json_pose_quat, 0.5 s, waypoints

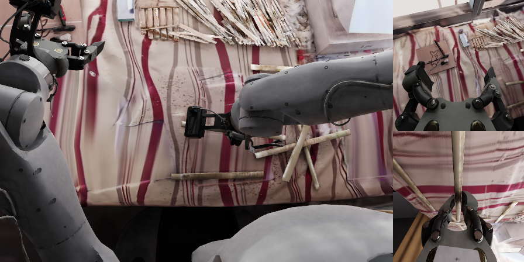R 304 -7 35, 0 -1 -100, 99 -13 0, 15. L 451 348 217, 77 -21 -60, -25 -97 1, 121. Camera 152 204 852, 18 -15 -97, -2 -99 15
{"right": {"position": [0.304, -0.007, 0.035], "rotation": [0.002, 0.751, 0.661, -0.002], "gripper": 0.015}, "left": {"position": [0.451, 0.348, 0.217], "rotation": [0.062, 0.889, -0.109, 0.441], "gripper": 0.121}}

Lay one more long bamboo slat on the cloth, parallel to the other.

{"right": {"position": [0.306, 0.016, 0.038], "rotation": [0.001, 0.730, 0.684, 0.001], "gripper": 0.000}}
